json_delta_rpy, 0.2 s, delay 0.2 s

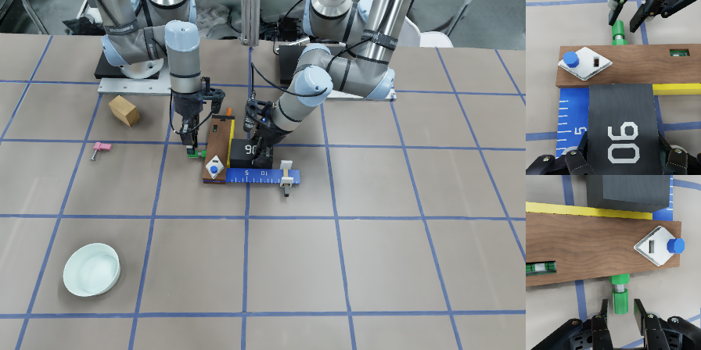R 351 -161 37, 39 -2 -92, 92 -5 39, 33. L 371 10 38, -2 -42 -91, -100 6 0, 71. Camera 891 -2 803, -51 5 -86, 1 100 5

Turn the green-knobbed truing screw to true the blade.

{"right": {"position": {"x": 0.6, "y": 0.1, "z": -1.9}, "grip": 0.39}, "left": {"grip": 0.35}}
